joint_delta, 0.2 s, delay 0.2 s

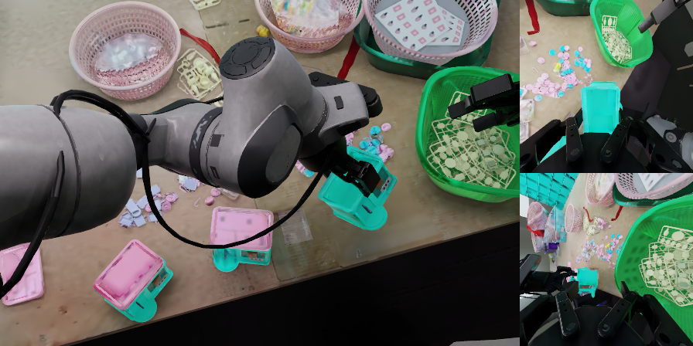R joints -25 2 -16 -135 43 107 -58, 410 -444 203, 19 69 -70, -6 -71 -71, 86. L joints -1 32 -52 -116 -1 149 7, 373 -242 159, -17 -44 -88, -75 -52 40, 71. Camera 67 -2 955, 41 -12 -90, -27 -96 0

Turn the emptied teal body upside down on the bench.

R492484496450609403478502 L754573311407322553646460
